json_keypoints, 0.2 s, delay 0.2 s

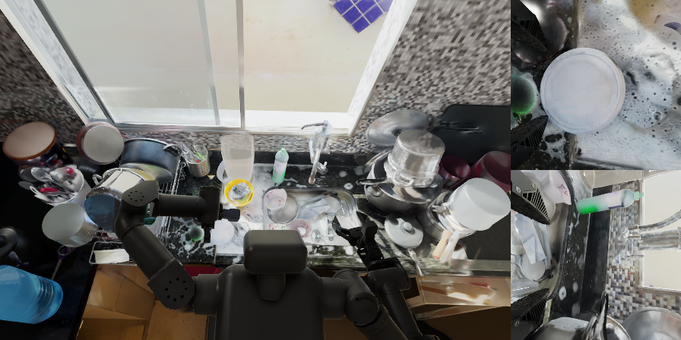R 402 -353 245, 92 20 -35, 21 -98 -1, 95. L 345 249 125, 0 13 -99, -100 -2 0, 95. Camera -119 48 1413, 53 -1 -85, 2 -100 2
{"right": {"points": [291.9, -377.2, 286.6, 389.7, -297.3, 245.0, 413.9, -409.3, 244.4]}, "left": {"points": [345.4, 234.1, 243.9, 287.7, 248.3, 124.9, 402.3, 250.6, 124.8]}}

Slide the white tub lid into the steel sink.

{"right": {"points": [291.9, -377.2, 286.4, 389.7, -297.5, 244.9, 413.9, -409.1, 244.4]}, "left": {"points": [343.3, 226.1, 246.6, 287.2, 239.6, 126.7, 401.8, 240.0, 128.0]}}
